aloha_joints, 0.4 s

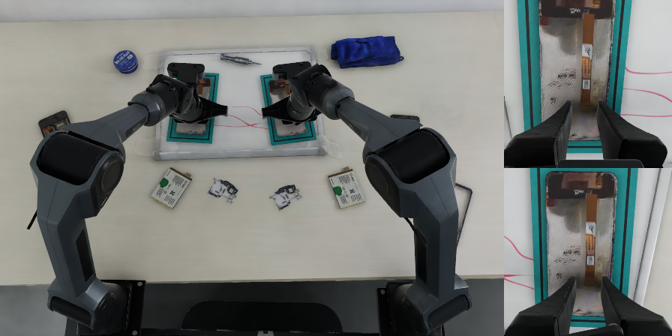R joints 29 128 -89 -5 44 21, 419 -90 22, 20 3 -98, 14 -99 0, 26. L joints -21 124 -77 4 35 -25, 421 145 20, 22 -2 -98, -6 -100 0, 27. Camera -2 1 847, 33 1 -94, 1 -100 -1
[-0.367, 2.157, -1.346, 0.070, 0.606, -0.437, 0.27, 0.497, 2.231, -1.545, -0.080, 0.767, 0.373, 0.26]

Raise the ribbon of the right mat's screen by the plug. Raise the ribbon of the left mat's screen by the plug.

[-0.367, 2.157, -1.343, 0.071, 0.602, -0.441, 0.26, 0.497, 2.240, -1.548, -0.083, 0.765, 0.378, 0.26]
